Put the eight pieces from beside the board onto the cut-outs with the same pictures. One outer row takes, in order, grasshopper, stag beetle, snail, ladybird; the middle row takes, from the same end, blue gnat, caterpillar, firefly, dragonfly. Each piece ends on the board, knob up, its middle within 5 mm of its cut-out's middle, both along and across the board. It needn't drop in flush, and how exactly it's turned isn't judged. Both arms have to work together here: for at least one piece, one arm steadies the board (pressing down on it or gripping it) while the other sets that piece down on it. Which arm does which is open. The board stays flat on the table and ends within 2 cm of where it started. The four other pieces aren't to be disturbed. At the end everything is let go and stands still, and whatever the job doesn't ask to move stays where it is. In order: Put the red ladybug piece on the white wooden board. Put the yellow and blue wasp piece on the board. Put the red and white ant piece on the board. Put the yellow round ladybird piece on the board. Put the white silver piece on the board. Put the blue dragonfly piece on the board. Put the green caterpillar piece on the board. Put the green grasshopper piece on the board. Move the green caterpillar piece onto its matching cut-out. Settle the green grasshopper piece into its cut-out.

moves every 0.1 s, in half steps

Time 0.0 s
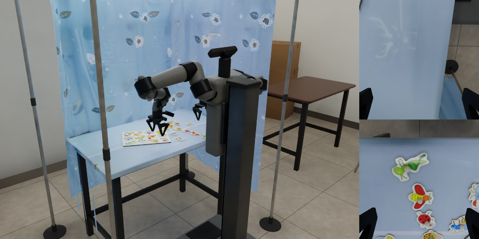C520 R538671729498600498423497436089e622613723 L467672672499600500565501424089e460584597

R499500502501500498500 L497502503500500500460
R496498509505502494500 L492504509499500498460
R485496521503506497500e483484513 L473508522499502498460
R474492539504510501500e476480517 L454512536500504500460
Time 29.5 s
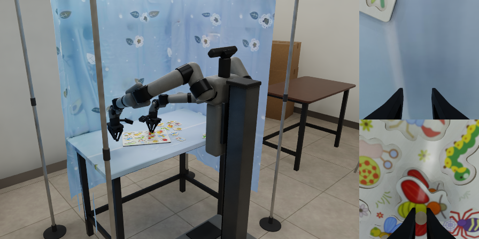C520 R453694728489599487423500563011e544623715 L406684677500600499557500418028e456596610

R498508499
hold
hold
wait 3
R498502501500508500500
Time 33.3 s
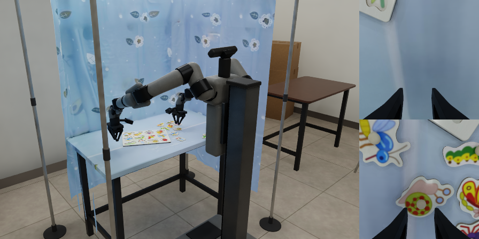C520 R496693763488599490435500576027e581622729 L406684677500600499557500418028e456596610

R501516498
R497508497
R498504499
hold
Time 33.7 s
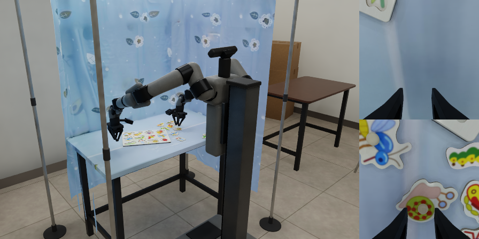C520 R496695763487599489435500576027e581623729 L406684677500600499557500418028e456596610

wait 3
R501514502500502500500
R504526505
R507532504
R505528503
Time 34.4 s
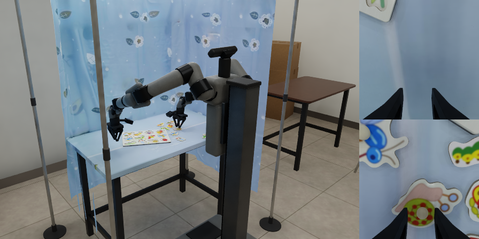C520 R497700764487599489436500577027e580625728 L406684677500600499557500418028e456596610

R501516502
R498510499
R498504499
hold
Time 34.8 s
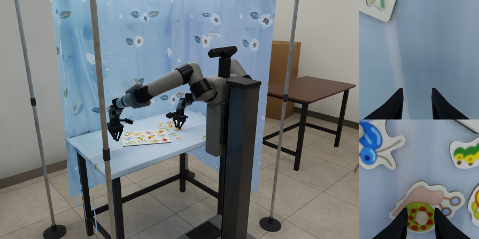C520 R497701764487599489436500577027e580626728 L406684677500600499557500418028e456596610

hold
hold
R502502499500502500480
R502502499500502500480
R501502498500500500489
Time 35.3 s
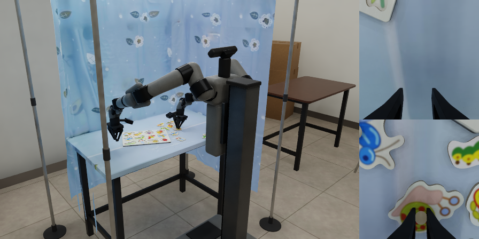C520 R497701764487599490436500577011e580626728 L406684677500600499557500418028e456596610

hold
hold
hold
R501492498498500501504
R501484498
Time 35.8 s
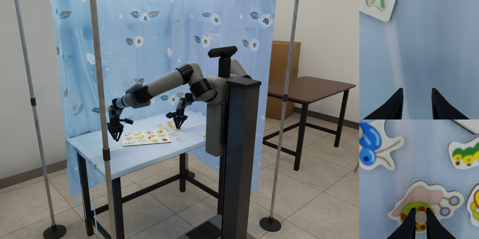C520 R497701764487599489436499577011e580626728 L406684677500600499557500418028e456596610

R499466498
R496452499
R480448483502498499500
R467452466502494501500
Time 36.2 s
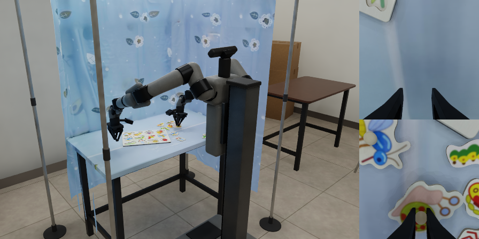C520 R496695761487599489436500577011e580624728 L406684677500600499557500418028e456596610

R444464427501488502500
R426474403500486500500
R400478369501482502500
R386478358501480504500
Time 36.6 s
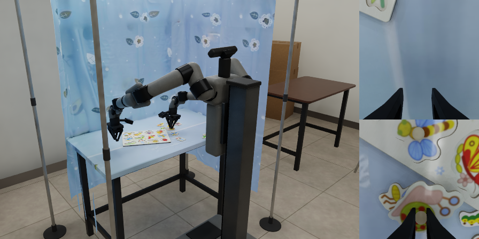C520 R482693741489599488430501571011e572625726 L406684677500600499557500418028e456596610

R386480358501480504500
R390482363501480502500
R413488392501484502500
R428488410501488502500
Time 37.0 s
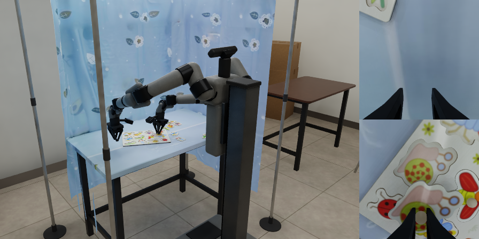C520 R463691715489598486422500562011e556627720 L406684677500600499557500418028e456596610

R453490447502494501500
R475496472
R488504493
R496516501
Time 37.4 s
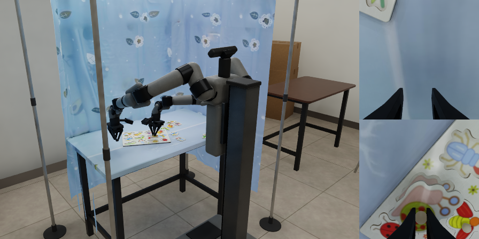C520 R459692710489598486421500561011e551627716 L406684677500600499557500418028e456596610

R499516502
R498514501
R496506501
R496504501
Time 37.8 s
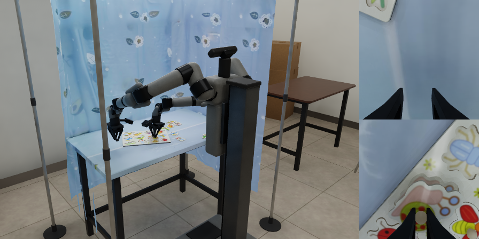C520 R459695710490598486421500562011e551628716 L406684677500600499557500418028e456596610

R494500502
R496498501
R496496501
R494494502
R497494503
R496496501
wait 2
R500502500500498500500
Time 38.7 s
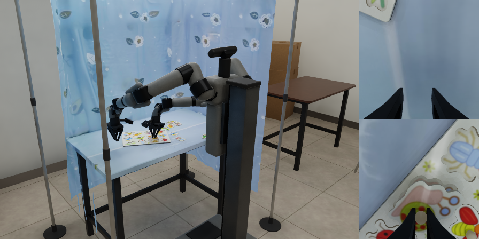C520 R459695710489598486421500561011e551628715 L406684677500600499557500418028e456596610

R500506500
R501514502
R501520502
R500518500
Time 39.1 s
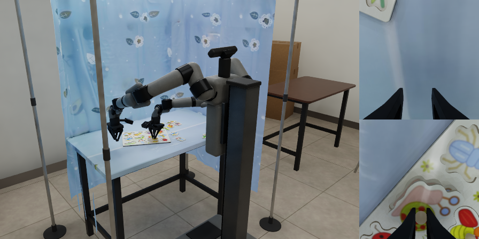C520 R459697710489599487420499560011e550629715 L406684677500600499557500418028e456596610

R501516498
R501510498
R501508498
R500504500498500501518
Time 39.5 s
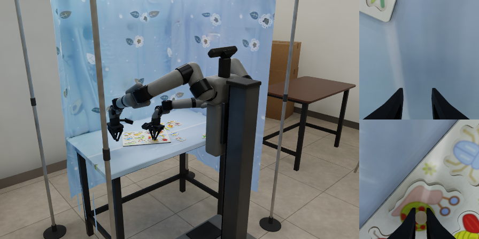C520 R459699710489599487420499560013e550630714 L406684677500600499557500418028e456596610

R500504500498500501518
R502502499500500500514
hold
hold
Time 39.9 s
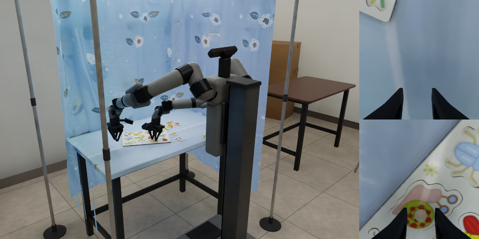C520 R459699710489599487420499560028e550630715 L406684677500600499557500418028e456596610

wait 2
R500490500
R500478500
R501456502
R504440505
R516438520499504498540 L505500503
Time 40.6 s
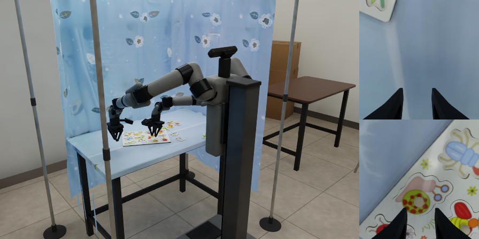C520 R459691710488598487420498560034e552627717 L406684677500600499557500418028e456596610

R528446532501506496540 L510500505
R554468564503514495540 L536500517500504500500
R572482583503518495529 L558500527
R591496607504524493518 L597500547502508499500
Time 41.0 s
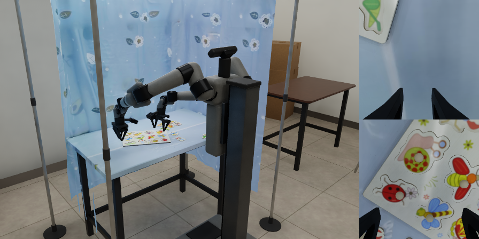C520 R469685722490599490426499567085e560623723 L415685680500600499555499416028e456595610

R601500619504526493507 L619498559502510501500
R603498620504526493500e581468535 L643498571502512499500
R605498620504528493500e575466530 L648498574502512499500
R603498620506528492500 L659496583502516499500
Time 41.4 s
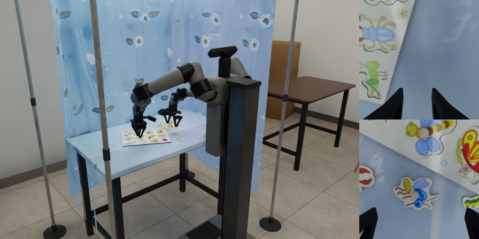C520 R489686745494600494439500579088e575619729 L443685692500600498549499413028e456595613

R599494621505526494500 L660496585502516501500
R600498617505526494500 L657496582502514501500
R604502616504526493500 L659496583502516501500
R599506607500524492500 L658500577502516499500
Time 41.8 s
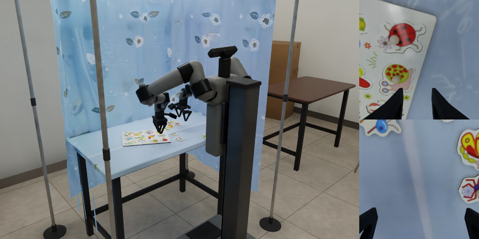C520 R507684769496600500454498589088e585615732 L473685707499600500542500409028e459601628

R596504601500524492500 L658504577502514499500
R572502577500520494500 L631514564502512499500
R555502555499514496500 L609522554500512500500
R531502527498506499500 L563532532
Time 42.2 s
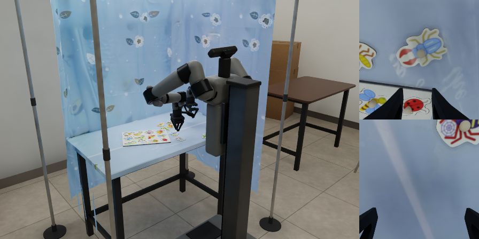C520 R520685784500600502464498593088e589613732 L497687719499600501534501406028e465608644

R516500512 L539540514
R507502502 L519532507
L505528503
R503502497 L499520504
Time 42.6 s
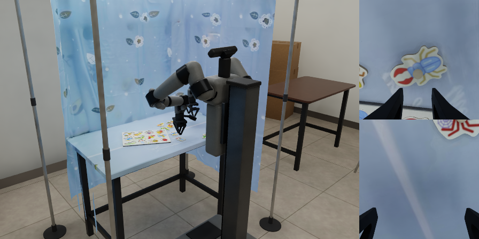C520 R521685785500600502465498594088e589612732 L499693719499600499534499406028e467612647

Re497488503 L503516503
Re497488503 L503512503
R504496505 L503510503
R497492505 L506506505
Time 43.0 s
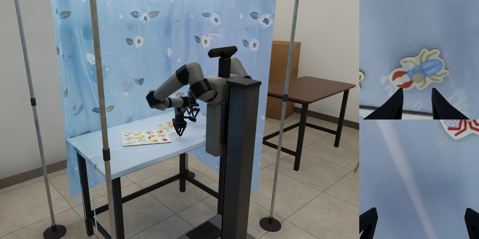C520 R522686784500600500465500594088e589612732 L499695719499600499535499406028e468613647

R499496502 L506504505
L504502505
L501502504
L503502503
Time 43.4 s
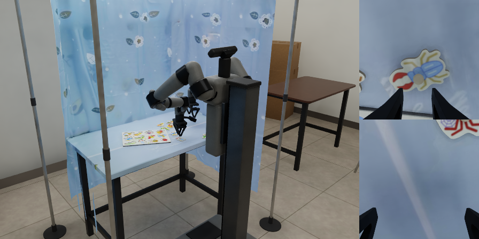C520 R522685785500600500465500594088e589611733 L499695719499600499534500406028e468613647

hold
hold
hold
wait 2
L502512499
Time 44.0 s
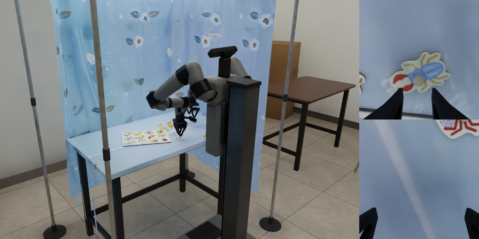C520 R522685785500600500465500594088e589611733 L500696720499600500534500406028e468614647

L504524499500502500500
L505528496
L505526496
L502516501
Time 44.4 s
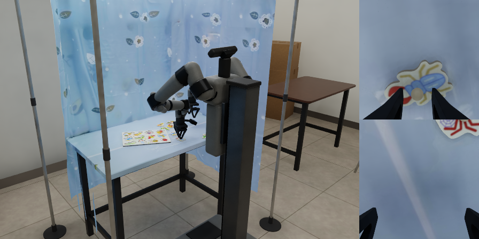C520 R522685785500600500465500594088e589611733 L500701719499600500533500406028e469616647

L500512500
L500504500501500498479
L500502500500500500479
L501502498499500498489
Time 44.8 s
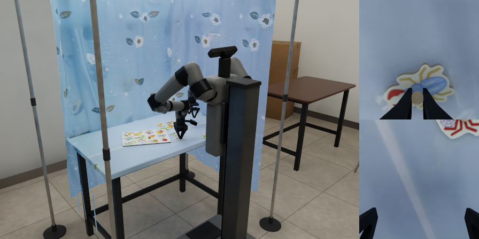C520 R522685785500600500465500594088e589611733 L501701720499600501532501405011e469617647

L499502496
L499502496
hold
L501494496
L499484496
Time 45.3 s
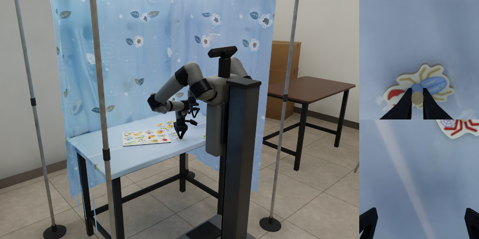C520 R522685785500600500465500594088e589611733 L501701720500600501532501405011e469617647

L495468497
L493454498
L470452496499502502500
L448460492499506502500
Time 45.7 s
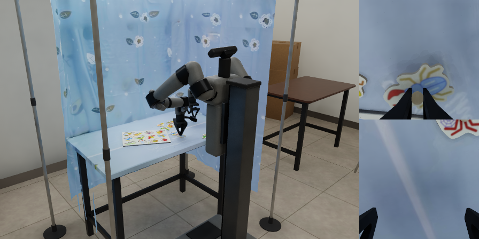C520 R522685785500600500465500594088e589611733 L499694720500600501530501405011e467612645

L406472483498512501500
L378480475498516501500
L347486467499518502500
L334492465499522502500
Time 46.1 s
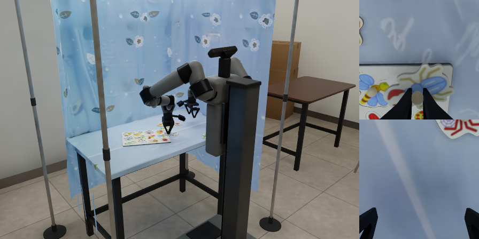C520 R522685785500600500465500594088e589611733 L477691716501600501514501401011e461604635

L327496462499520502500
L332496465499520502500
L363496473499518502500
L390496480499516502500
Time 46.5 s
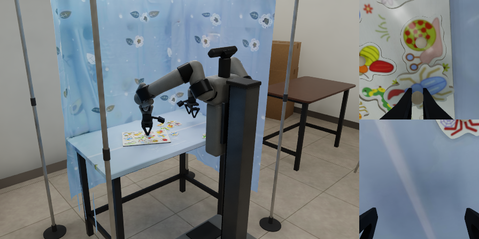C520 R522685785500600500465500594088e589611733 L447691710500600500501500400011e458600629

L438502487501510502500
L465502493501504502500
L489508499
L495512506
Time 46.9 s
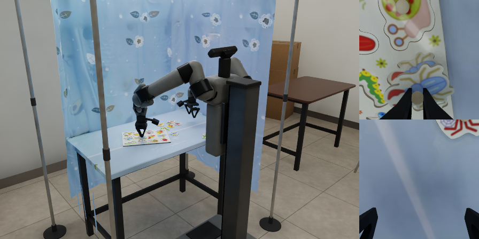C520 R522685785500600500465500594088e589611733 L440693707499600499497499400011e458601629

L498514507
L500512506
L498504509
L496500507
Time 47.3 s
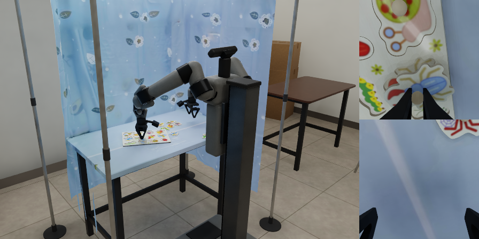C520 R522685785500600500465500594088e589611733 L440696707499600499497499400011e458603629

L496496507
L498496507
L498494507
L498494507
L498496507
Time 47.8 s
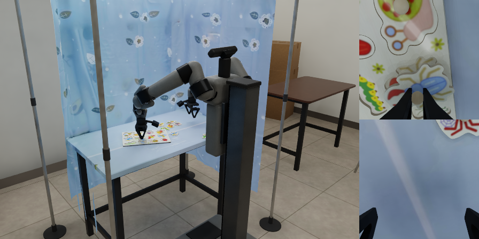C520 R522685785500600500465500594088e589611733 L440696707499600499497499400011e458603630

L499496504
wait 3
L498504501
L498508501
L499512502
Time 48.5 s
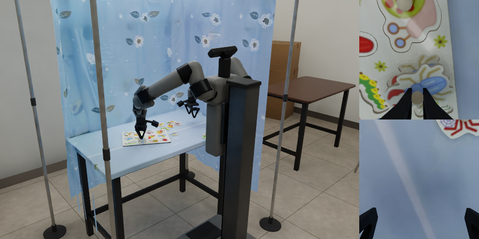C520 R522685785500600500465500594088e589611733 L439696708499600500497500400011e458604630

L502518501
L504520501
L502516501
L502510501
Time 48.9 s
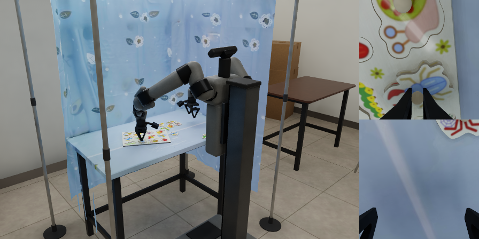C520 R522685785500600500465500594088e589611733 L440699708499600500497500400011e459605631

L502506499
L502504499500502500519
L502504499500502500519
L502502499500502500513
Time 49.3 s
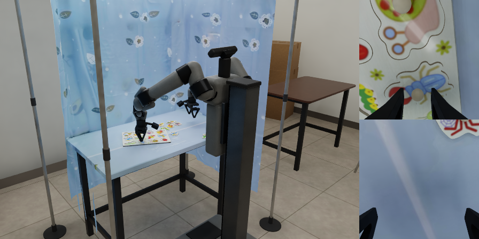C520 R522685785500600500465500594088e589611733 L440699708499600500496500400027e459605631

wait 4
L502494499
L501486502
L501472502
L503460503
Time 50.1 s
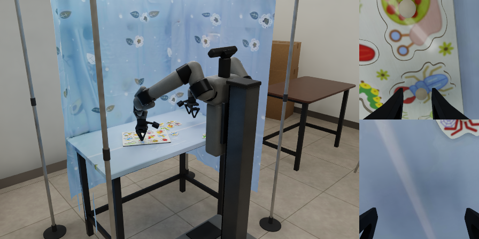C520 R522685785500600500465500594088e589611733 L441697709499600501495501400028e459605631

L518460512501492502500
L528468517499484504500
L567480539497476505500
L593486556496470507500
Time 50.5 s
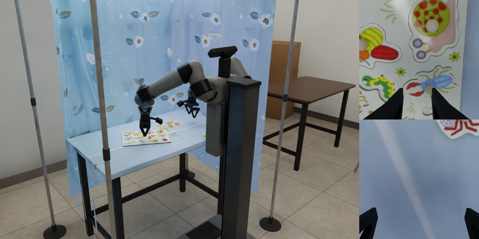C520 R522685785500600500465500594088e589611733 L447692714494600500510501400028e459603633

L630488581498468507500
L645490593498464509500
L642494590496464509500
L642494588496466509500
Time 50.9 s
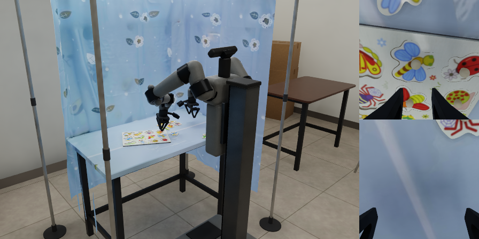C520 R522685785500600500465500594088e589611733 L473690732487599497535502406028e468608650

L616498571496470507500
L600502557495476506500
L564504536497484503500
L538506518498490501500
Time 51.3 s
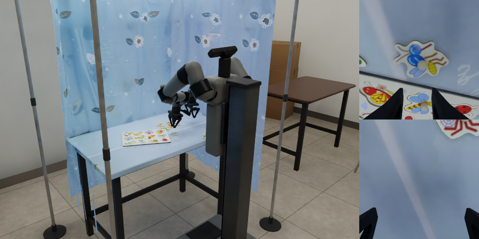C520 R522685785500600500465500594088e589611733 L490690743484599494547502412028e482611666

L513516502498494499500
L503522495
L500520494
L499516496
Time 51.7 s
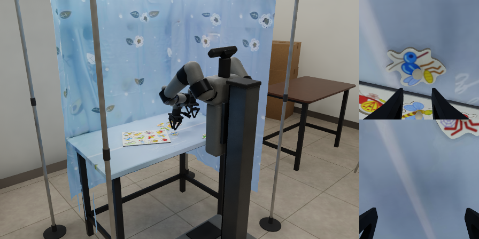C520 R522685785500600500465500594088e589611733 L490694741485598491550500413028e484613667

L501510502
L502506501
hold
hold
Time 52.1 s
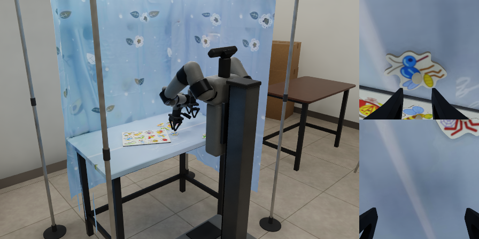C520 R522685785500600500465500594088e589611733 L490695741485598491550500413028e484614667

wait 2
L500512500
L500524500
L501530498
L503526497
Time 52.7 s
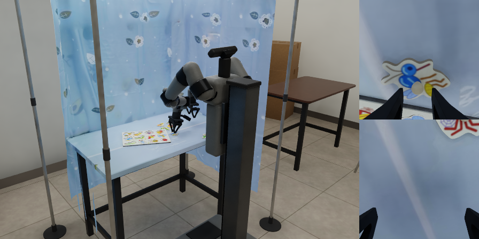C520 R522685785500600500465500594088e589611733 L490700741484598491550500413028e485616667

L504516499
L502512499
L500506500
hold
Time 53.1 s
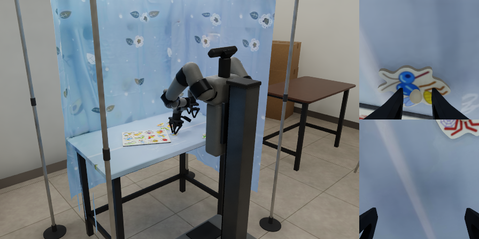C520 R522685785500600500465500594088e589611733 L490701742484598492550501413028e486617667

hold
hold
hold
L499502498498502501479
L499502498498502501479
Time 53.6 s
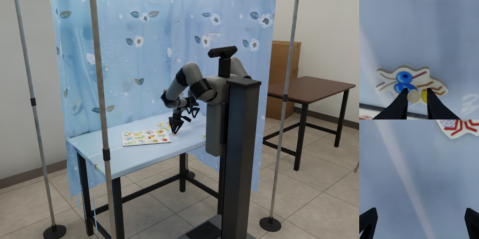C520 R522685785500600500465500594088e589611733 L490701742484598492549501413014e486617668

L499502498500500500489
hold
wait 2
L502492499
L502484499
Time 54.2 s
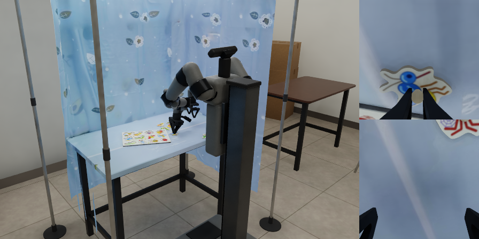C520 R522685785500600500465500594088e589611733 L491701742484598492549501413010e486617667

L498466499
L491454498
L469452492
L450460485499502502500
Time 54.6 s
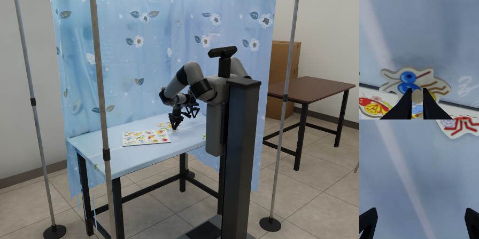C520 R522685785500600500465500594088e589611733 L489694742484599494548502412010e482613665

L410474470496504501500
L383482461498506501500
L353488451498506501500
L339492446499508502500
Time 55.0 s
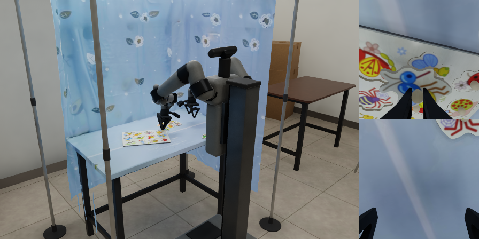C520 R522685785500600500465500594088e589611733 L467692734484598492542499409010e472609656

L333492448501508502500
L333492448501508502500
L338492449501508502500
L343494447501508502500
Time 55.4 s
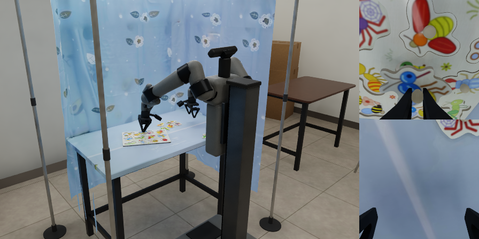C520 R522685785500600500465500594088e589611733 L437691724485599494535499406010e464606647

L372494460501508504500
L396494470501506504500
L439498482
L467498495
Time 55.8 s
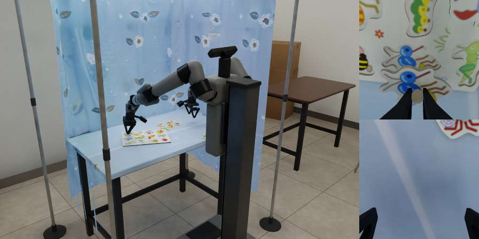C520 R522685785500600500465500594088e589611733 L417691717483598493534499406010e463605645

L496506507
L501512510
L500514506
L499512502
